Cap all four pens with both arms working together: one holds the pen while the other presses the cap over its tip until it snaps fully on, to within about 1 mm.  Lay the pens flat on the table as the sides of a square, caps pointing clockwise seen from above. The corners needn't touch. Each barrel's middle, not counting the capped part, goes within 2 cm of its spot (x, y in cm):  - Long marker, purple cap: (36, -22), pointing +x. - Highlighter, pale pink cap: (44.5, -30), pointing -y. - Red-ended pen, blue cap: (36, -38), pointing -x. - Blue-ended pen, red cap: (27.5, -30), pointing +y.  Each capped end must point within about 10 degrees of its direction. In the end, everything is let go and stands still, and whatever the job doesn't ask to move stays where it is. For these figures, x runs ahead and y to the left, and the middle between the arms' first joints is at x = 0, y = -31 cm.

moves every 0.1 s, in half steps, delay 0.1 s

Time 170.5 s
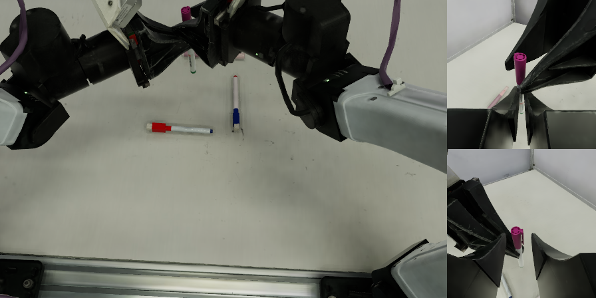C564 R484619359416504555555501584037 L488628358587496549549501413009

R501496503 L499514506
R499496502 L499516506
R499496502 L499516506
R499496502 L499516506
R499496502 L499516506
R499496502 L499516506
R499496502 L499514506
R499496502 L499510506
R499496502 L498504504
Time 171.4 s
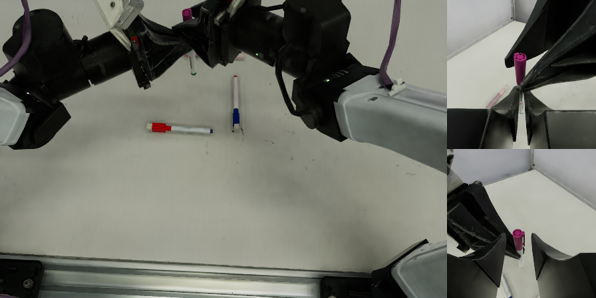C564 R484619359416504555555501584037 L488630359587497549549500413009

R501496503 L498502504
R501496503 L498500504
R501496503 L498500504
R499496502 L498500504
R499496502 L498500504
R499496502 L498500504
R519496487 L498502504
R541494472
R580504459491508491500
R603510452481512485500
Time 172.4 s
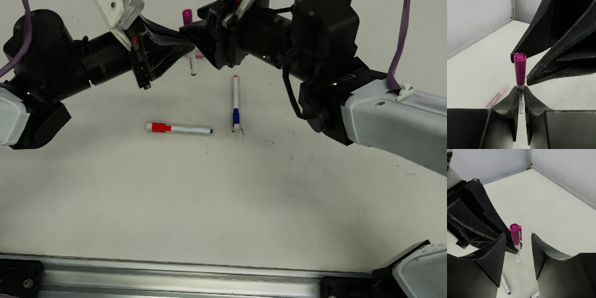C564 R488619358418504557557501582037 L488630359587497549549500413009

R617530458466522474500 L494512508485498509492
R622558462452528465500 L487524514469498517492
R624592468440536458500 L478544521445496530492
R629602472434544455500 L463558523425492541492
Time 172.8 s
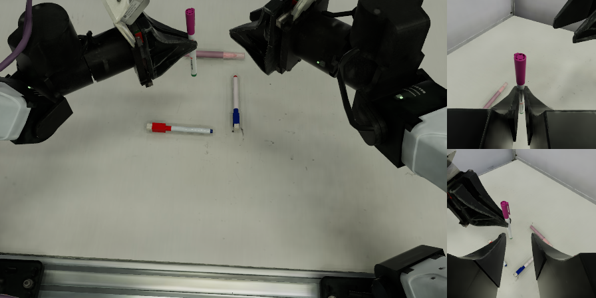C564 R506616353426514566567504574037 L488632360587503550550497413009

R635588472442552459500 L453572521411486548492
R639576472450558460500 L449592510400482552492
R630564473460556462500 L444612497394476556492
R618554476467552466500 L440634493391470559492
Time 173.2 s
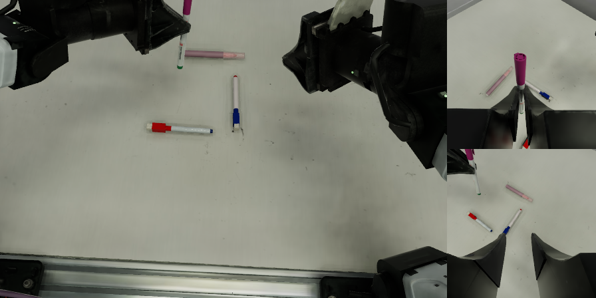C564 R523626351447541574583509555037 L486632368582528551556484418009

R593538482477542472500 L431642489391460563492
R574526487486534478500 L423632486395454565492
R545510492491520485500 L421614485403448566492
R526504496495512491500 L419602486409444567492
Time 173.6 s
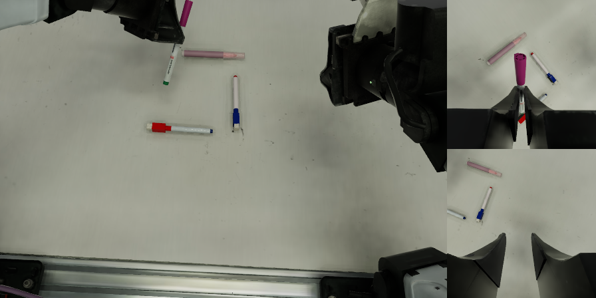C564 R539633348472557578595502532037 L481647374560570538574469441009

R514502498496506494500 L416596482415440572492
R507498499 L411594478419438573492
R504498500 L412588472428440573492
R504496502 L412578465436442570492
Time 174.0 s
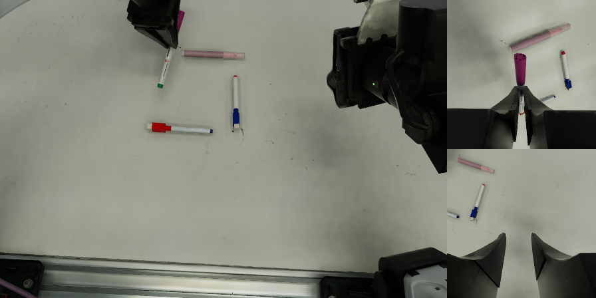C564 R541634348476558578596500530037 L477659380530593523593478470009

R502496501 L421564456451456555492
R502496501 L431550454464468541492
R502496501 L441536452473478527492
R502496501 L455528464481484518492
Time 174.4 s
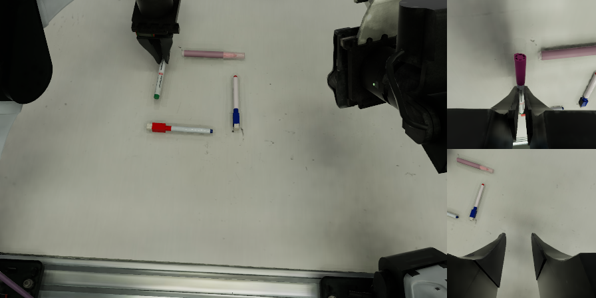C564 R541634348476558578596500529037 L472669380507599509599494489009

R502496501 L463532470485488515492
R502496501 L465538469483490514492
R502496501 L468534473485492513492
R501494503 L471532476486492511492
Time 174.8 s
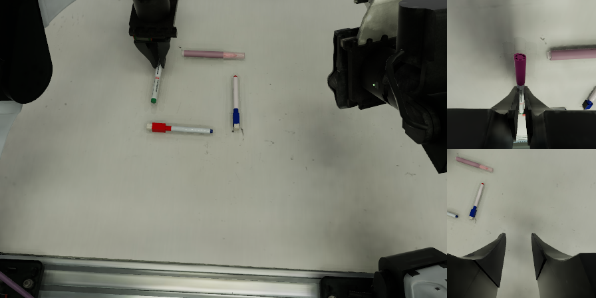C564 R541634347476559577596500529037 L470671378504600507600497492009

R498494504 L472528474487492510492
R498496504 L472524474487492510492
R498496504 L472522474487492510492
R498496504 L473516477487494510492
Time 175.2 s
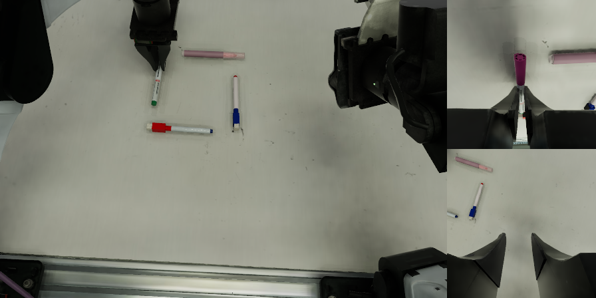C564 R541634347477559577596500529037 L470673378503600507600497493009

R498496504 L473516477487494510492
R498496504 L471516476487494510492
R498496504 L474516475487494510492
R498498504 L472516474487494510492
R499498502 L471516476487494510492
L471516476487494510492
L472516474487494510492
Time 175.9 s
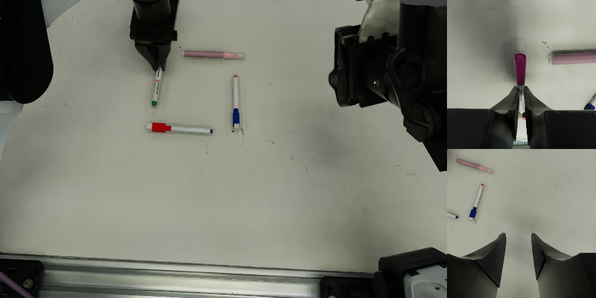C564 R541634348477559578596500529037 L470673378503600507600497493009

L472516474487494510492
L472516474487494510492
L472516474487494510492
L472516474487494510492
L475512478487494510492
L479506482490494507492
L486502487493496506492
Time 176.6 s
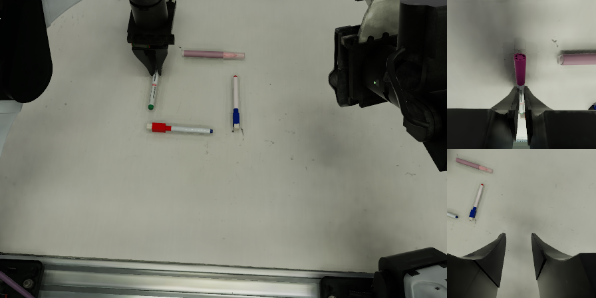C564 R541634348477559578596500529037 L468675376501600504600499494009

L493502490496498505492
L493502490
L495502491
L495502491
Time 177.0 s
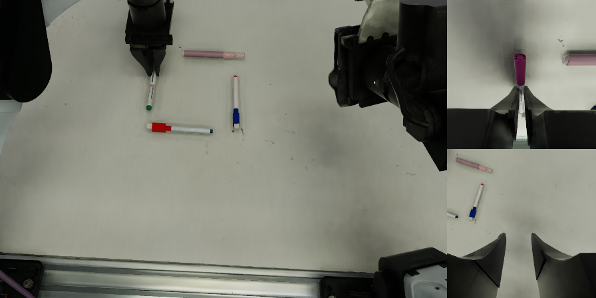C564 R541634348477559577596500529037 L467675376500600503600500495009

L495502491
L496502489
L496502489
L496504489
L496508489
L496508489
L496510489
L497508492
L500506496
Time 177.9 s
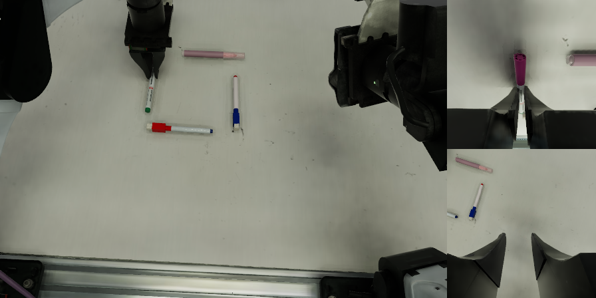C564 R541634348477559577596500529037 L466676375499600502600501495009

L500504496497500501532
L500502496500500500532
L499502497500500500528
hold
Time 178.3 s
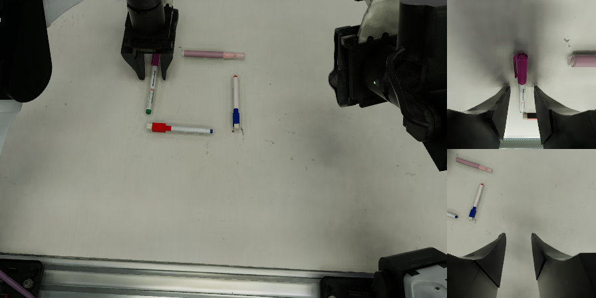C564 R541634348477559577596500529037 L466676375499600501600501495039

hold
hold
hold
L501478498
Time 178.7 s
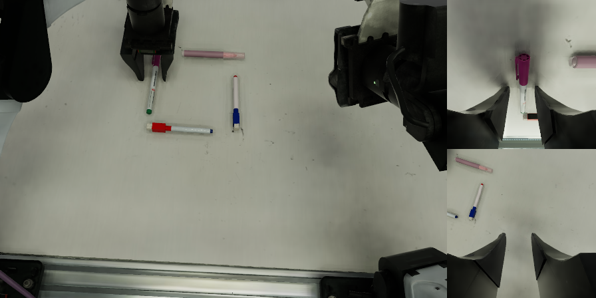C564 R541634348477559577596500529037 L466677375499600501600501495040

L501460498
L500440496
L500420496
L496404489
L487392479505502498500
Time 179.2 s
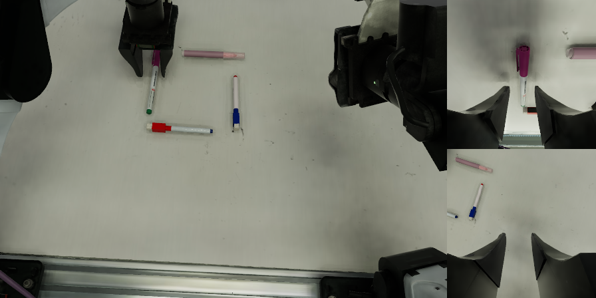C564 R541634348477559577596500529037 L466672375499600501600501496040

L455382458528510491500
L427368443555520481500
L403360437579528474500
L410354475603532465500
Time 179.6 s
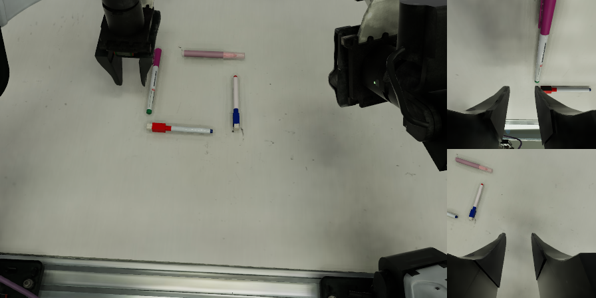C564 R541634348477559577596500529037 L456663361499600503600502492040

L422372507617534464500
L423396505613536473500
L431412502602534482500
L441412504595530488500
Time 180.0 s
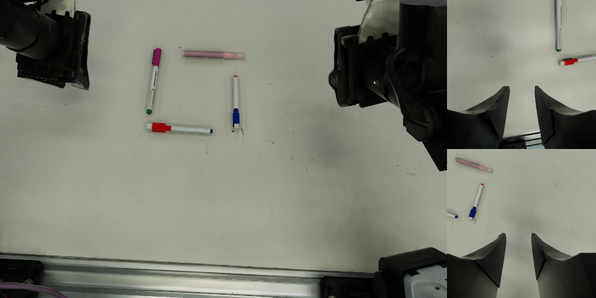C564 R541634348477559577596500529037 L439647351516587547598493479040

L463418514578526491500
L480430515562524493500
L500448520541520496500
L511466520526518496500
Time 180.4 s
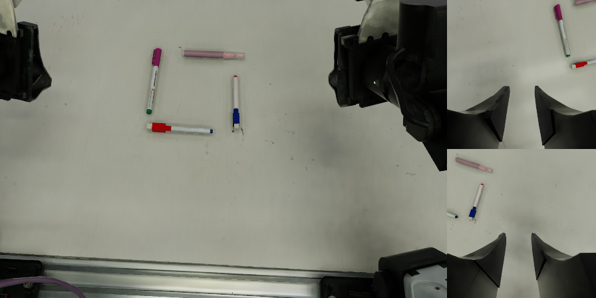C564 R541634348477559577596500529037 L429639349522566572596499471040

L518474519517514497500
L517478516515512496500
L516480514512510497500
L516482514512510497500
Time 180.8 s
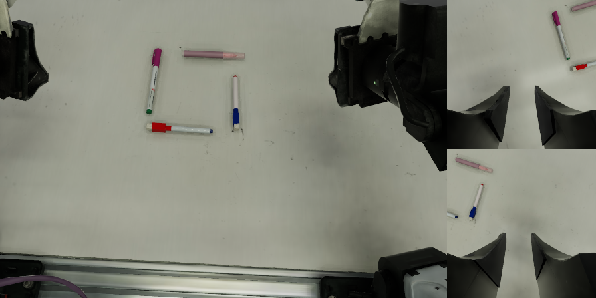C564 R541634348477559577596500529037 L429638350524563574595500469040

L516480514511510496500
L516480514511508496500
L515480511511508496500
L514480513511508496500
L514480513511508496500
L514480513511508496500
L514480513511508496500
L514480513511508496500
L513482510510508498500
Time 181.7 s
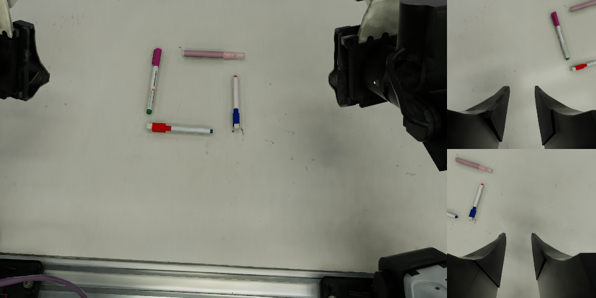C564 R541634348477559577596500529037 L429638350525562574595500468040

L509486509508506497500
L506490505505504498500
L504494502
L502496501
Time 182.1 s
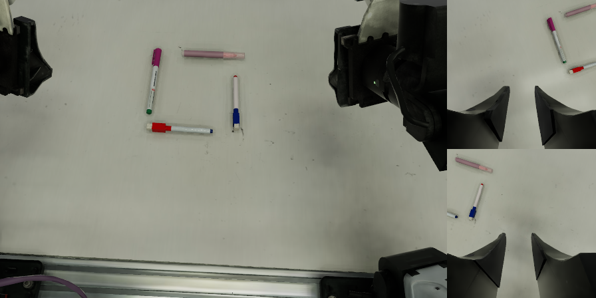C564 R541634348477559577596500529037 L431636352528559575594500465040

hold
hold
hold
hold
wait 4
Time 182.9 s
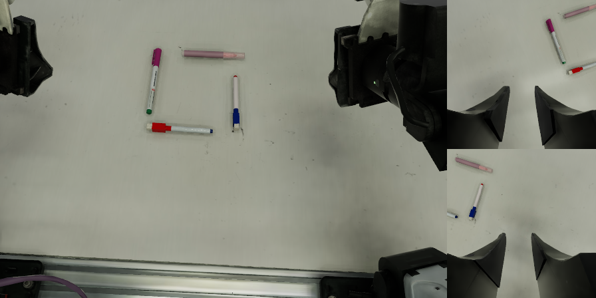C564 R541634348477559577596500529037 L431636352529559576593500464040

hold
hold
hold
hold
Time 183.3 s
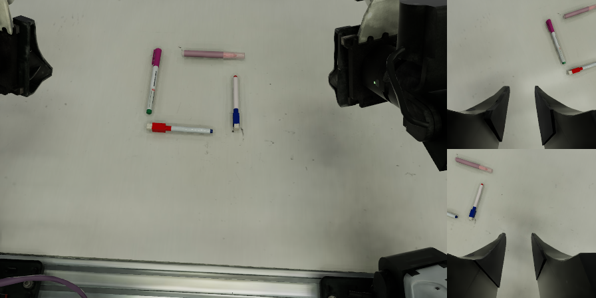C564 R541634348477559577596500529037 L431636352529559576593500464040

done
